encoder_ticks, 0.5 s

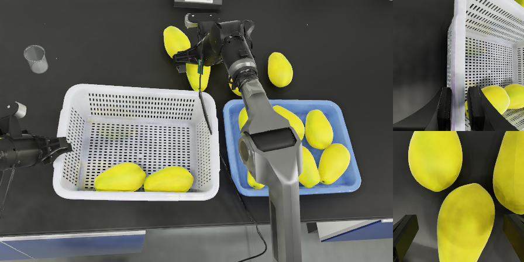R joints 11 147 -133 4 63 -3, 565 -166 64, 36 11 -92, 25 -97 -2, 84. L joints -6 87 -40 -59 35 34, 302 150 105, 39 -54 -75, -3 -82 57, 15. Camera -3 -1 859, 42 -17 -89, -6 -99 16
2175,3715,530,2090,2760,2012,84,1974,3037,1594,1372,2444,2431,15

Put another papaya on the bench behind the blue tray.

2178,3697,528,2088,2776,2016,84,1974,3041,1596,1381,2445,2429,0
